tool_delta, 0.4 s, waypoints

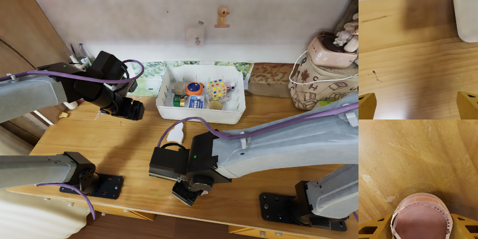R -11 514 133, -14 99 10, 54 -1 84, 48. L -211 438 363, 11 92 38, 96 0 -29, 72. Camera 543, -6 81 59, 100 8 0

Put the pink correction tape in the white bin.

R578629418493499547456 L500500500500500500501
